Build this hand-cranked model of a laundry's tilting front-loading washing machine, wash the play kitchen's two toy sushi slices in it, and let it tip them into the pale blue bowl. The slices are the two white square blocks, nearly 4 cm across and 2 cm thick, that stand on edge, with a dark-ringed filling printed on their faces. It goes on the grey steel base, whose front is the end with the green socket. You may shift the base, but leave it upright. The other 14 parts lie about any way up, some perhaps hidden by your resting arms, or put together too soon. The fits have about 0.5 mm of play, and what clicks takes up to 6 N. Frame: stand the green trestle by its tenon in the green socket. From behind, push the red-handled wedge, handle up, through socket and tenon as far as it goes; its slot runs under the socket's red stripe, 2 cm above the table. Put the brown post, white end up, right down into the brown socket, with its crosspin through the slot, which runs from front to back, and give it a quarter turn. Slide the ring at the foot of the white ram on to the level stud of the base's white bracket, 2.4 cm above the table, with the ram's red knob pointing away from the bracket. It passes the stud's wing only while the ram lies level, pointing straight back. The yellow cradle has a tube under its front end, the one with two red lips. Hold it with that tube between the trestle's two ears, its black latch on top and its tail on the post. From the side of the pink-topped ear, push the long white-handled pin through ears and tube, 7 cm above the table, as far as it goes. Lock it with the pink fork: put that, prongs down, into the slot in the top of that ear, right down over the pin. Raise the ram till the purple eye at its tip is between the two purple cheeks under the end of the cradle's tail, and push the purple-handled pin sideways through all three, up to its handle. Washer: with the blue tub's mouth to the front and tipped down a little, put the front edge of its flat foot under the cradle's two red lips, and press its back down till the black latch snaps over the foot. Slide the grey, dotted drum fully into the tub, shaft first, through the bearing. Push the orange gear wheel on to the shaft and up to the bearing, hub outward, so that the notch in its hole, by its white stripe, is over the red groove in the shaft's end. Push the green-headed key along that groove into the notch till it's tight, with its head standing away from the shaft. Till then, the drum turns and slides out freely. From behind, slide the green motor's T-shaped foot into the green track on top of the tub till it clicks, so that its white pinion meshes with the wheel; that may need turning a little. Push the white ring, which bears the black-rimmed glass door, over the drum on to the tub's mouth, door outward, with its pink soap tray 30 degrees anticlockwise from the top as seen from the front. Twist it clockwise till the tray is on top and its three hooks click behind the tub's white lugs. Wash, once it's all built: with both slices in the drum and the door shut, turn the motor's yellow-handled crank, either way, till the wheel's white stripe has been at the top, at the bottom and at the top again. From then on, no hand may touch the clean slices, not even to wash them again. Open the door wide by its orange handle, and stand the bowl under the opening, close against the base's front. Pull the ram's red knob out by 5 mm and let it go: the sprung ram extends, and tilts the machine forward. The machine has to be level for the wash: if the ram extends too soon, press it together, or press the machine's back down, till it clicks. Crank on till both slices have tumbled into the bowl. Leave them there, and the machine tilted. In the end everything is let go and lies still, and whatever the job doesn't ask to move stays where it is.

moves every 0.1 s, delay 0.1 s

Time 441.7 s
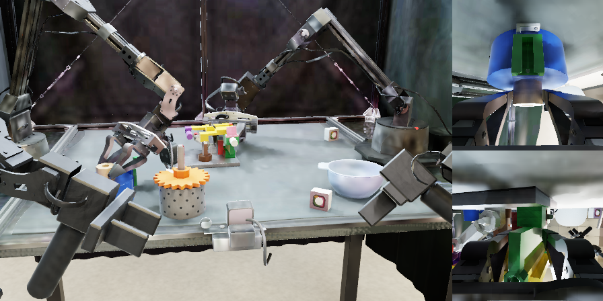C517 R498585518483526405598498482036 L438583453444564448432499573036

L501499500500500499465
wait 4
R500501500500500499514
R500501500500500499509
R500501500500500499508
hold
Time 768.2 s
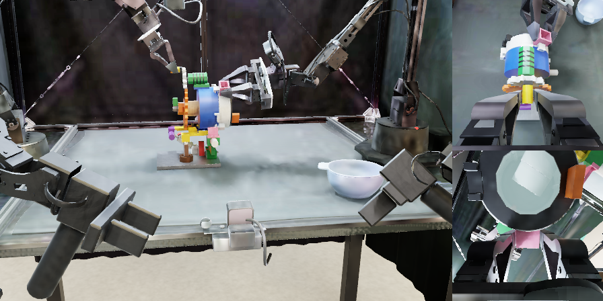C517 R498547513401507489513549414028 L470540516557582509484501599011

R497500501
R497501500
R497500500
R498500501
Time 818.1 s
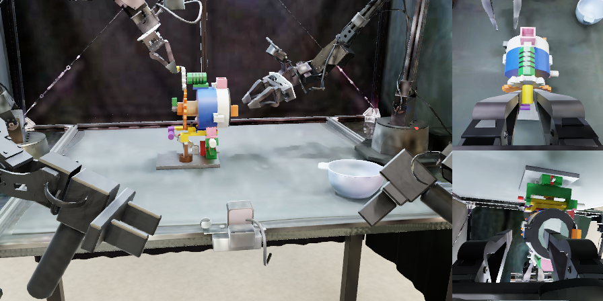C517 R515561538409537479525508403041 L470540516557581509484501599010

R511494496515515493500
R505495496515514491500
R498497492513513487500
R494498489510512484500
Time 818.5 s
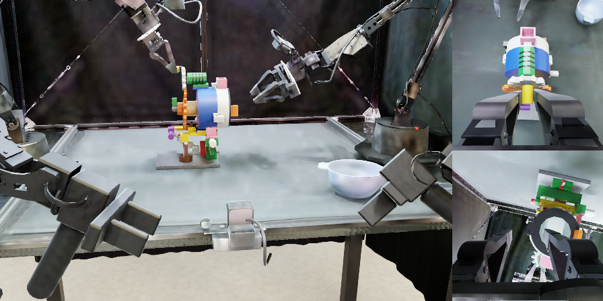C517 R519557536411545503508523403041 L470540516557581509484501599010

R491496486506510483500
R492497488503505487500
R493498485500504484500
R490497482495504482500
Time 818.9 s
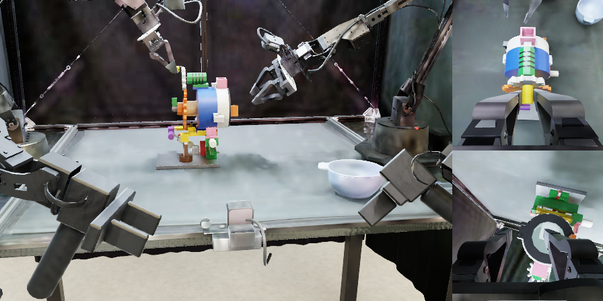C517 R518556531421560515503528404041 L470540516557581509484501599010

R488497475494503480500
R487497474493501480500
R487497475493499480500
R488498478493498481500
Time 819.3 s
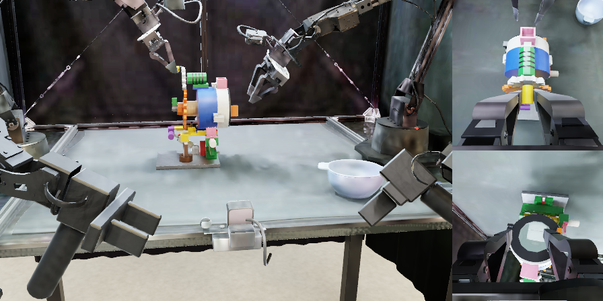C517 R515555523437577513502518402041 L470540516557581509484501599010

R488499480493498483500
R490499486495497488500
R491499488496496490500
R491499490497496491500
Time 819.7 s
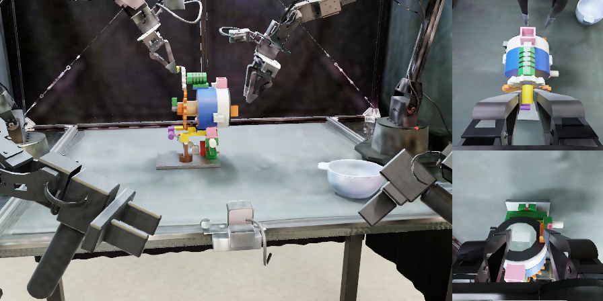C517 R513554517453588504504507400041 L470540516557581509484501599010

R492500491497496492500
R493500494499496495500
R493500494499496495500
R493499493498495494500
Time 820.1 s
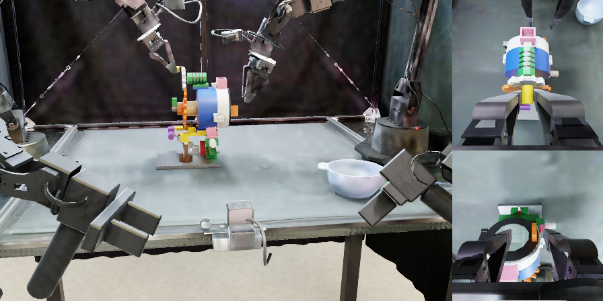C517 R512554514460591501504502400041 L470540516557581509484501599010

R493500494498495495500
R493500495499496496500
R493500496499496496500
R494499497500496498500
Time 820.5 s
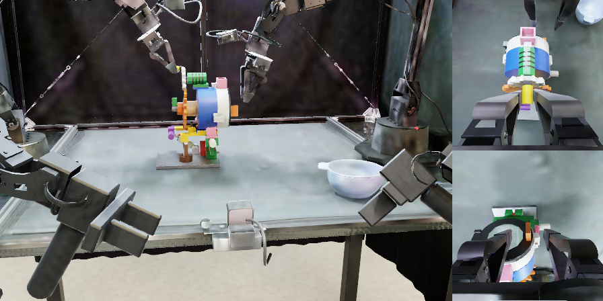C517 R511554512465594497505499400041 L470540516557581509484501599010

R495499499500496499500
R496499500501496500500
R496500501501496500500
R495500501501496500500
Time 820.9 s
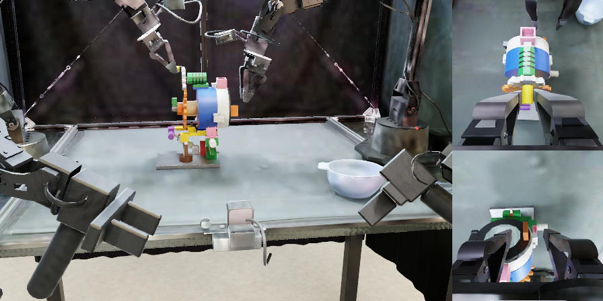C517 R511554511466594495505497400041 L470540516557581509484501599010

R496500501502496500500
R495500501502496500500
R495500501501496500500
R495500501501497500500
R495500501502497500500
R495500501502496500500
R495500501501496500500
R495500501501497500500
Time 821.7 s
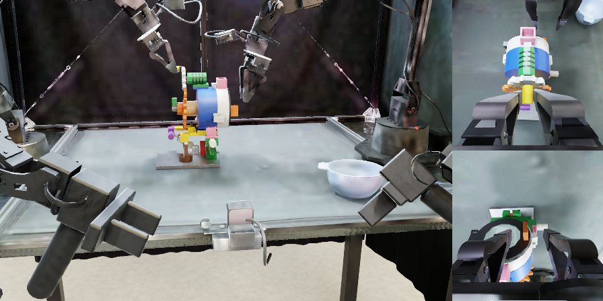C517 R511554511466594495506497400041 L470540516557581509484501599010

R495500501501497500500
R495500501502497500500
R495500501502496500500
R496500501501496500500
R495500501501497500500 L501499505500502500491
R495500501501497500500 L501498510499503500491
R495500501501497500500 L499499517
R495500501502496500500 L498501520
R495500501502496500500 L498507516
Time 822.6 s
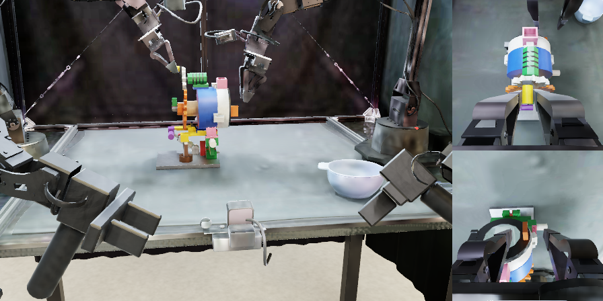C517 R511554511466594495506497400041 L470541519557582506488501599010

R496500501501496500500 L498511511
R495500501501497500500 L498515505
R495500501502497500500 L498518502
R495500501502497500500 L499518496
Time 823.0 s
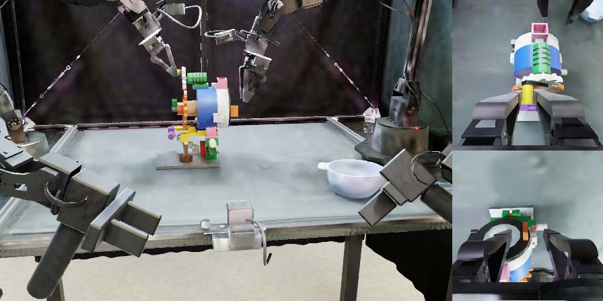C517 R511554511466594495506497400041 L470545522558581507487501599010

R495500501501497500500 L499519491
R496500501501496500500 L500516486
R495500501501496500500 L501513480
R495500501501496500500 L501510478
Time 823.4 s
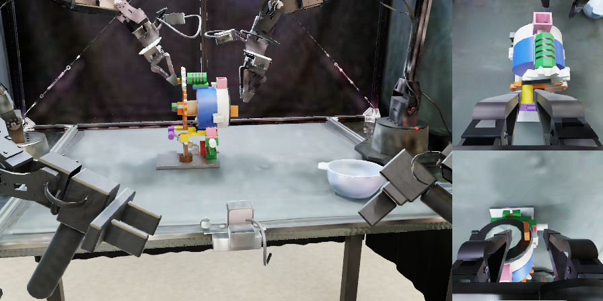C517 R511554511466594495506497400041 L470549521558581508486501599010

R495500501501496500500 L502507476
R495500501501497500500 L502502476
R495500501502497500500 L502497479
R496500501502497500500 L501492486
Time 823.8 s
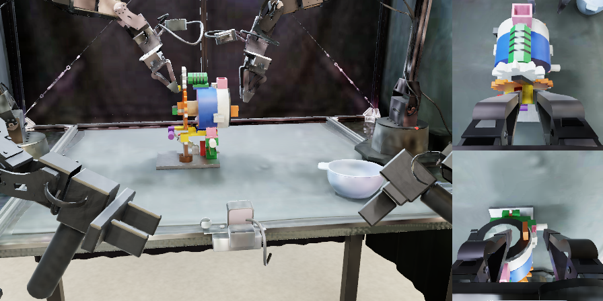C517 R511554511466594495506497400041 L471552513557582507487501599010

R495500501501497500500 L501489489501500499491
R495500501501497500500 L500486491
R495500501501497500500 L501482494
R496500501501497500500 L500481500
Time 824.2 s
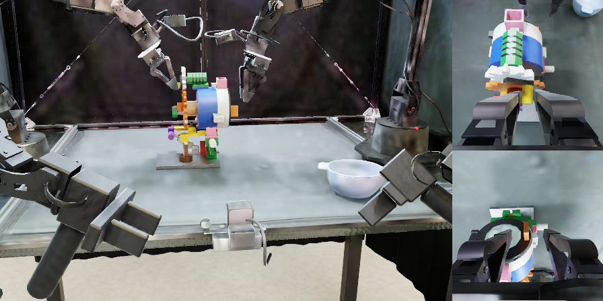C517 R511554511466594495506497400041 L471549511557582507486501599010

R496500501501497500500 L500479504
R495500501501496500500 L500480510500501500491
R495500501501496500500 L500483515
R495500501501497500500 L500487518
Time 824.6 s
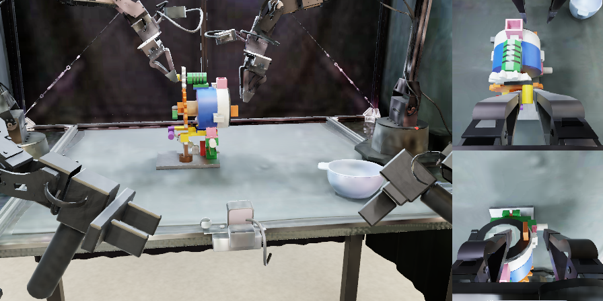C517 R511554511466594495506497400041 L470544511557582506488501599010

R495500501502497500500 L500490517
R495500501502496500500 L499492516
R495500501502497500500 L499494515
R496500502501497500500 L499496515
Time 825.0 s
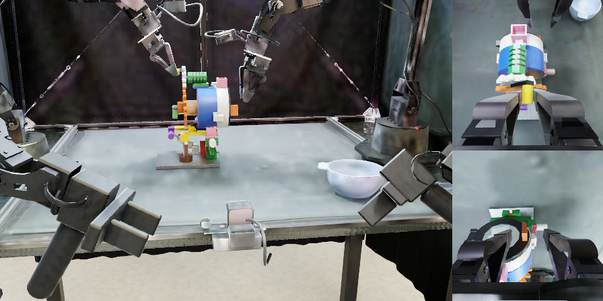C517 R511554511466594495506497400041 L470542514557582505489502599010

R495500501501497500500 L499498514
R496500501501496500500 L498501511
R495500501501496500500 L497503506
R495500501501497500500 L498502502
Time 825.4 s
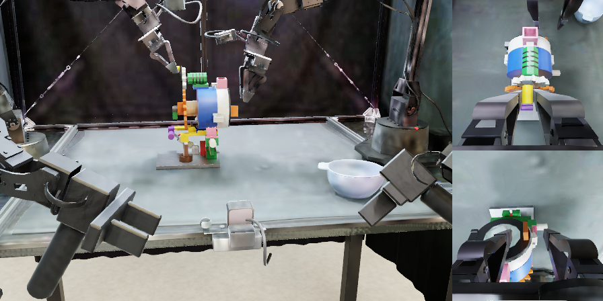C517 R511554511466594495506497400041 L470541518558582506488501599010

R495500501502497500500 L499500501
R495500501502496500500
R496500501501497500500
R495500501501497500500
R495500501501497500500
R495500501501497500500
R495500501501497500500
R495500501502496500500
R496500501502497500500
R497500501501497500500
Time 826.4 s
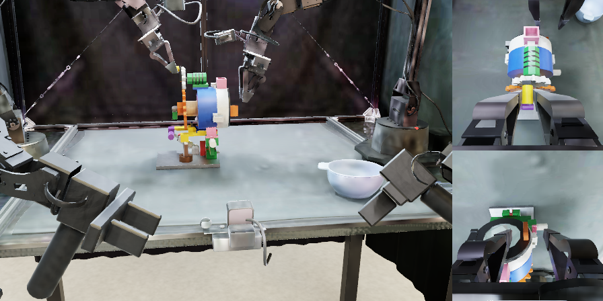C517 R510554511466594495506497400041 L470541518557582506487501599010

R497499501
R497499501
R497499501
R497500501
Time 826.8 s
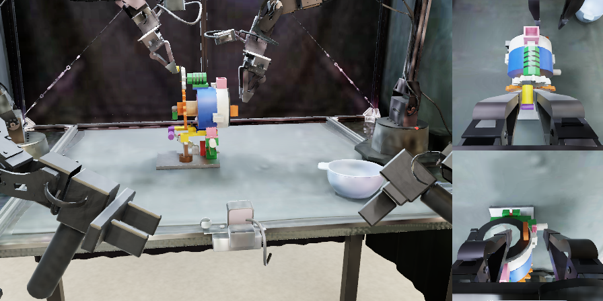C517 R510554511466594495507497400041 L470541518557582506488501599010

R497500501
R497499501
R497500501
R497499501
R497499501
R497500501 L500503504
R497499501 L499505508
R497500501 L499507511
R497499501 L499509511
R497500501 L498513507
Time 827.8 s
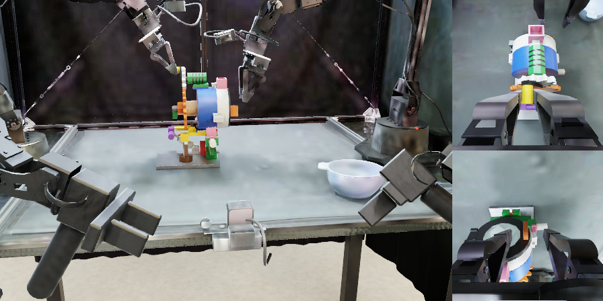C517 R510554511466594495507497400041 L470542521557582507488500599010

R497499501 L498516502
R497499501 L499517496
R497499501 L499517493
R498500501 L499517487
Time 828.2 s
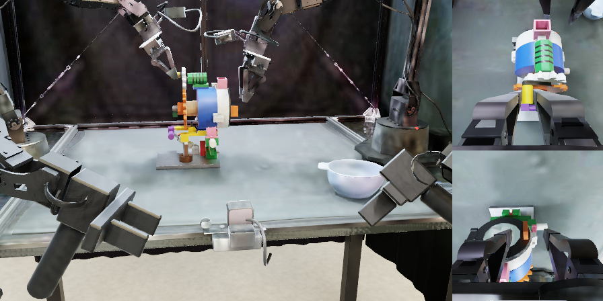C517 R510554511466594495507497400041 L470546523557581507487500599010

R497499501 L500515482499501499491
R497499501 L501513477
R497500501 L501511476
R497499501 L501507475
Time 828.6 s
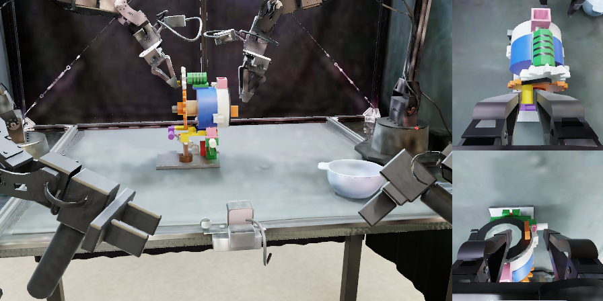C517 R510554511466594495507497400041 L470551519557582508487500599010

R497499501 L501502474
R497500501 L502495478
R497500501 L502490482
R497499501 L501489487
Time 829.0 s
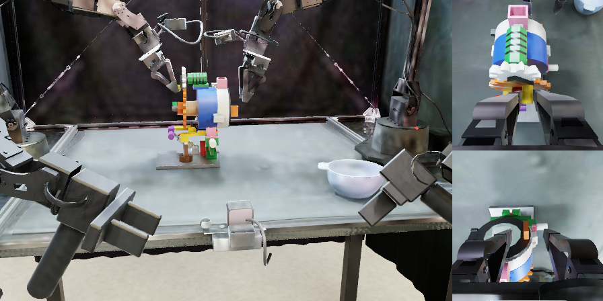C517 R510554511466594495507497400041 L471551513557582506488501599009

R497499501 L501486489
R497499501 L501483493
R497499501 L500482496
R497500501 L501483502500500499492
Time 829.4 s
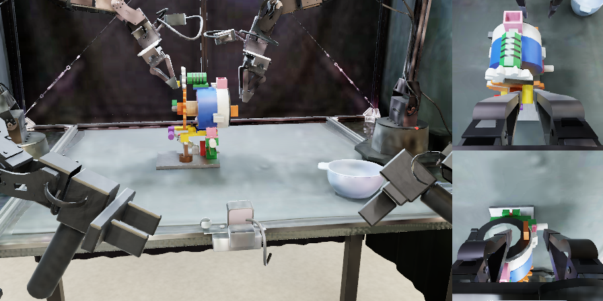C517 R510554511466594495507497400041 L470548511557582506488501599009

R498500501 L501485506500500500492
R497499501 L500485511
R497499501 L499485515
R498500501 L499487518
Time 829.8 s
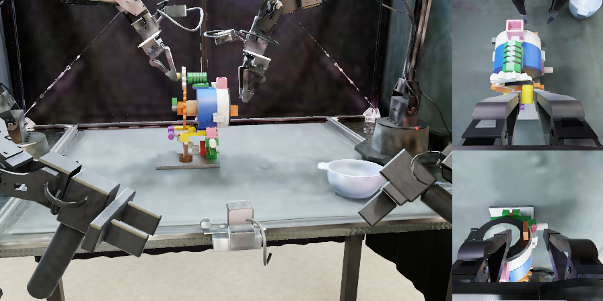C517 R510554511466594495507497400041 L470544512557582506489501599009

R497499501 L499491519
R497500501 L499495515
R497499501 L499499514
R498500501 L499501511
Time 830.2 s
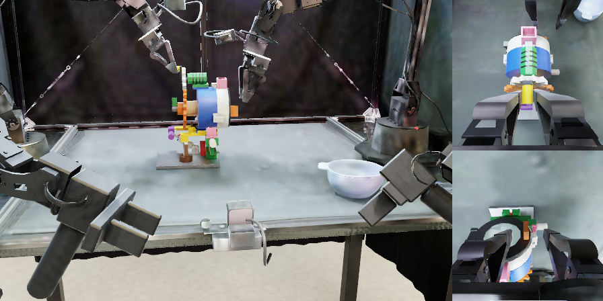C517 R510554511466594495507497400041 L470541518557582506489500599009

R498500501 L499501508
R497499501 L499503505
R497500501 L499504503
R498501501 L498506501
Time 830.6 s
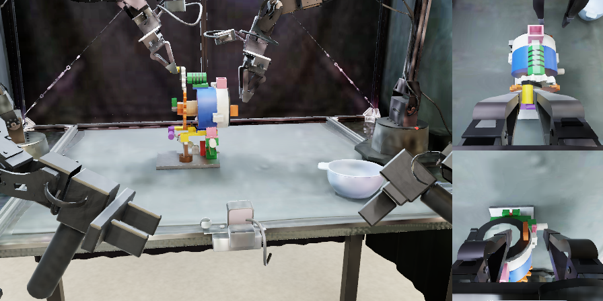C517 R510554511466594495507497400041 L470541521557582506489500599009

R498500501 L498507501
R497500501 L498507499
R497500501 L499504498
R497500501 L499502498
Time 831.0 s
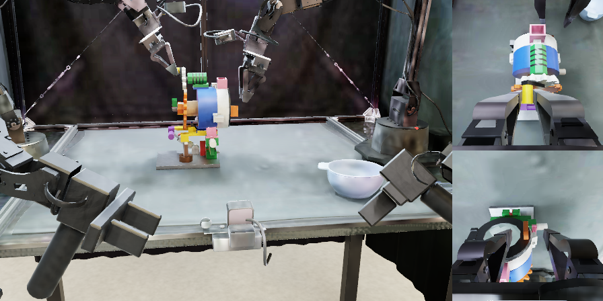C517 R510554511466594495507497400041 L470542521557582507488500599009

R497500501 L499502498
R498500501 L499502498
L499502498
R498499501 L499502498
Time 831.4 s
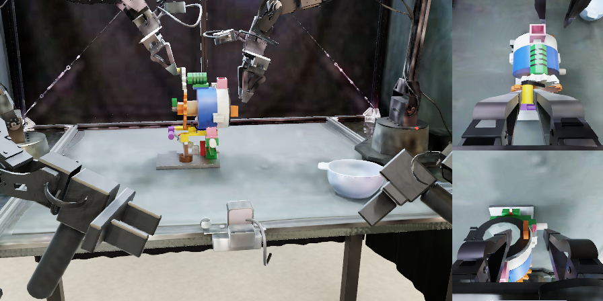C517 R510554511466594495508498400041 L470542521557582507488500599009

R498499501 L499502498
L499502498
L499502498
L499502498
L499502499
L499502498
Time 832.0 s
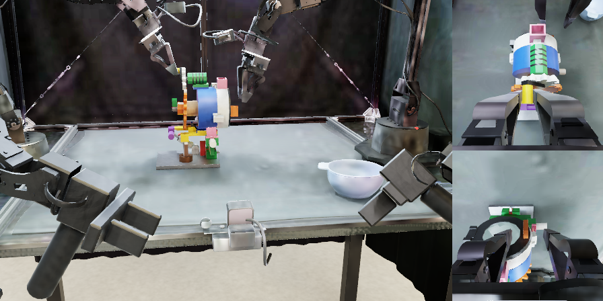C517 R510554511466594495509498400041 L470542521557582507488500599009

L499502498
L499502498
L499502498
R497505499500500500487 L499502498
R495509499501500499487 L499502498
R493511498501500500493 L499502499
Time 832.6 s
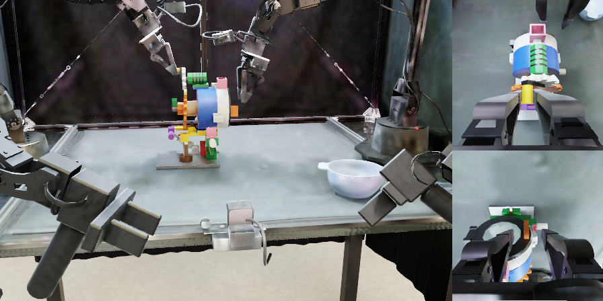C517 R509555511467594495509498400032 L470542521557582507488500599009

R493511497 L499502499
R495507497 L499502499
R496508497 L499502499
R496508497 L499502498
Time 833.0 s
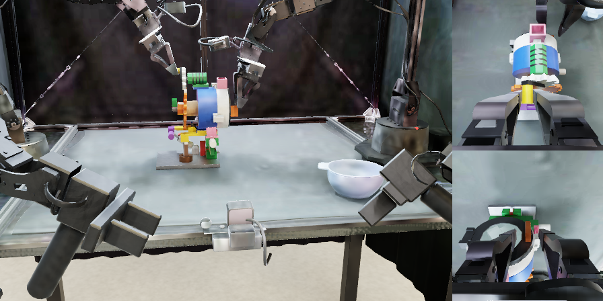C517 R507558512467594496509499400029 L470542521557582507488500599009

R497507497
R499507497
R500508497
R501507497
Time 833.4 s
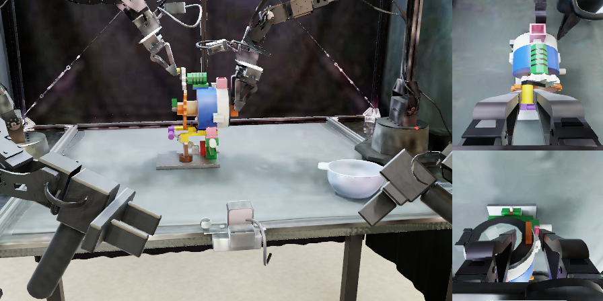C517 R505560512466594496509499400029 L469543521557582507488500599009

R501506497
R501506497
R501505497
R501503497
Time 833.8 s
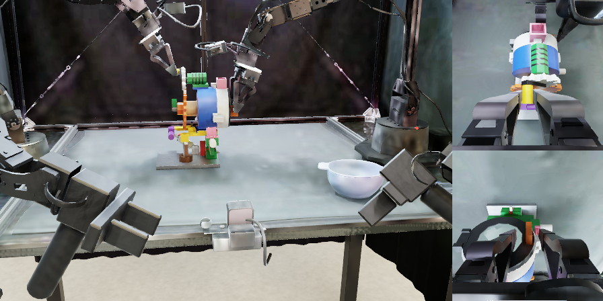C517 R505561512466594496509499400029 L469543521557582507488500599009

R501501497
R501501497
R501501497
R502501497
R501501497
R501500497
R501500497
R501500497
R501500497
R501500497
R501500497
R501500497
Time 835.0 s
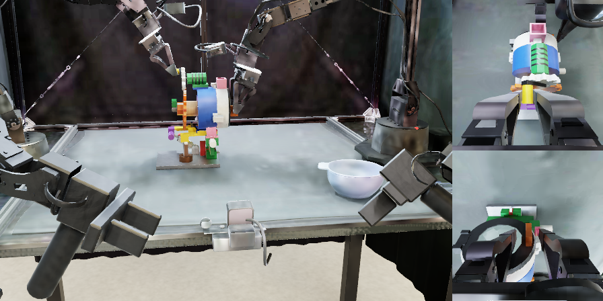C517 R505561511466594496509499400029 L469543521557582507488500599009

R501500498
hold
hold
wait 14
R500501500500501500471
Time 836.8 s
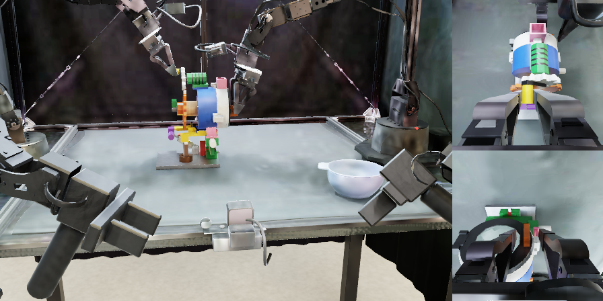C517 R505561511466594496509499400029 L469543521557582507488500599009

R500500500500501500471
R500500500500500500485
R500500499500500500493
R500500499500500500493
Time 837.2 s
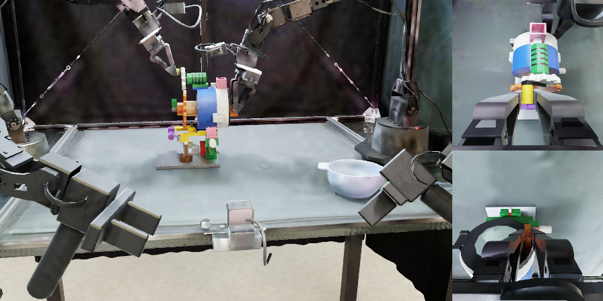C517 R505561511466594496508499400007 L469543521557582507488500599009

R500500499500500500493
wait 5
R506499502500492500493
R512498504501485501493
R515499507500482500493
R515499508500481500493
R514499509499481500493
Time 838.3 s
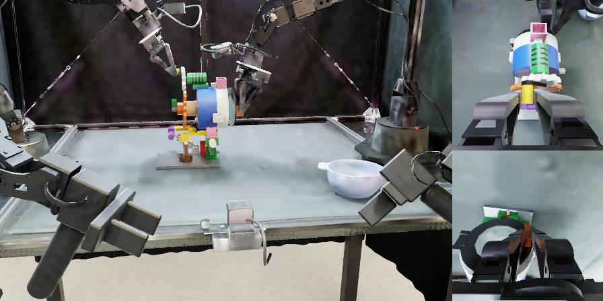C517 R509561512468594491526500403007 L469543521557582506488500599009

R515499510499481500493
R514500511499481500493
R513500512499481500493
R511501513499481500493
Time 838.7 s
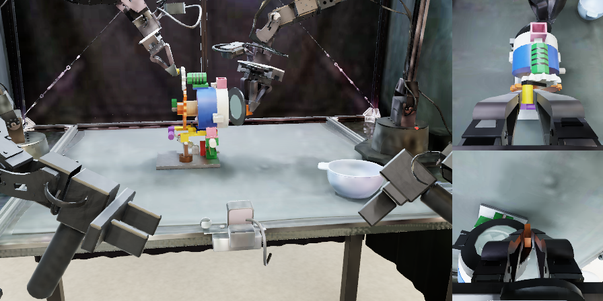C517 R514561515471594483549500413007 L469543521557582506488500599009

R510502514499481499493
R509502515499481499493
R510502515499481499493
R508502516499481499493
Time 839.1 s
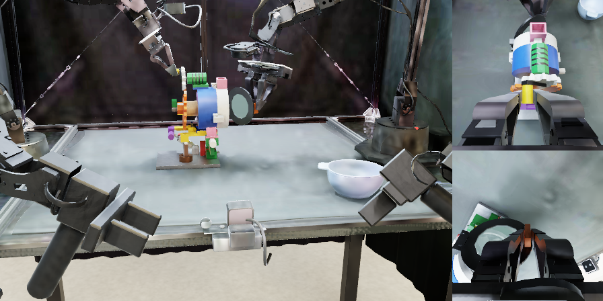C517 R519561520477594476572500430007 L469543521557582506488501599009

R507501516499481499493
R506501517499481499493
R505501518499481499493
R504501519499481499493
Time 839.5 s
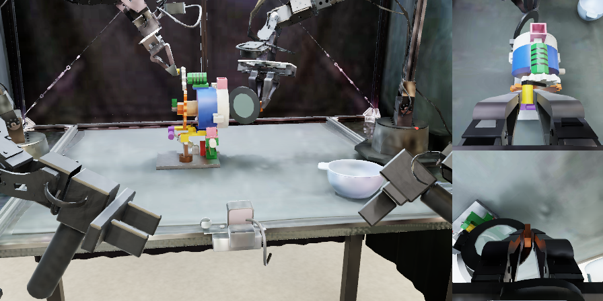C517 R522561524483594471585500448007 L470543521557582506488501599009

R503501519499481499493
R502501520499481499493
R501502520499481499493
R500501520499481499493
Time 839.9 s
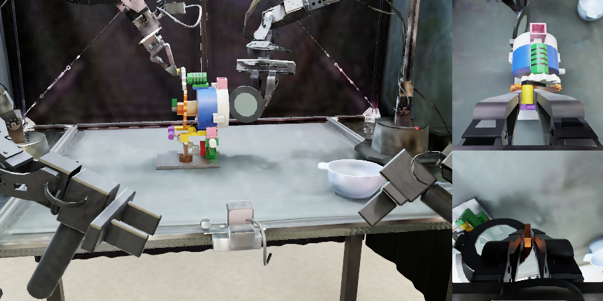C517 R523561530490594468595500470007 L470543521557582506488501599009

R499501520499480499493
R498501521499480499493
R497502520499480499493
R495501520499480499493
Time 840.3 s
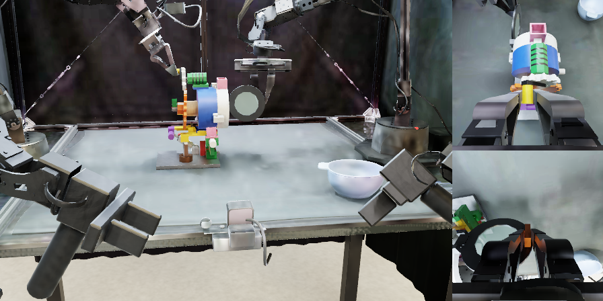C517 R524561536499594466600499495007 L469543521557582506488501599009

R494501520499480499493
R493501519499480499493
R493501519499481499493
R492501519500481499493
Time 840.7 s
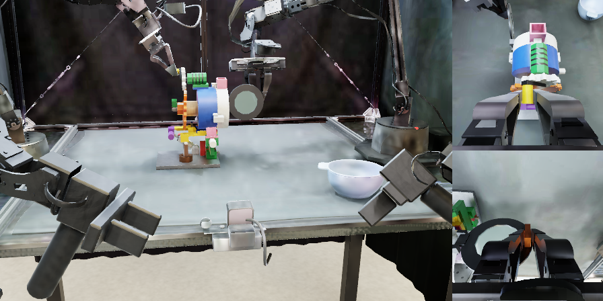C517 R522561542508594467598498520007 L469543521557582506488501599009

R491501518499480499493
R490501517499480499493
R489501517499481500493
R489502515499482500493
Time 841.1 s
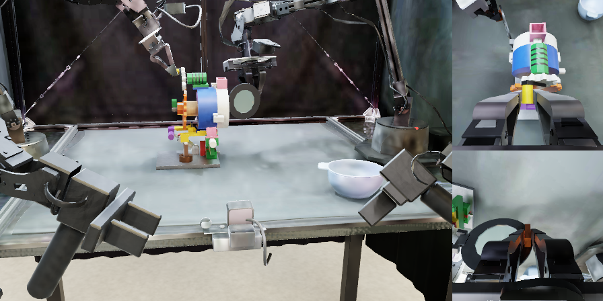C517 R519561547517594470590498544007 L469543521557582506488501599009

R490501514500485500493
R491501511500487499493
R494501508500492499493
R494501507500493500493
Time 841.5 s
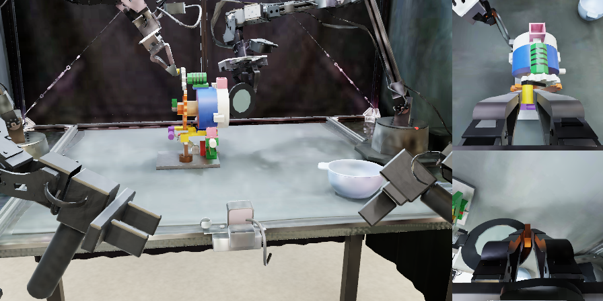C517 R517561551522594473580498559007 L469543521557582506488501599009

R494501507500492500493
R493501507500491500493
R492501507500491499493
R494501506500493500493
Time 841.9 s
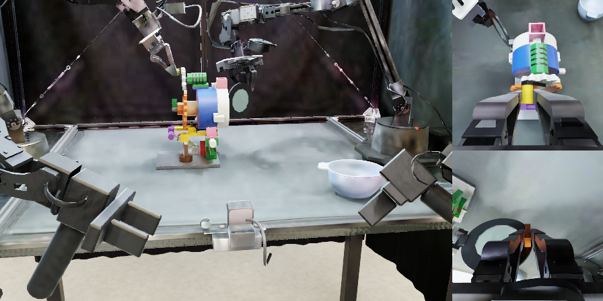C517 R515561553525594475573498568007 L469543521557582506488501599009

R496501504500497500493
R498501502
R498501502
R499501502
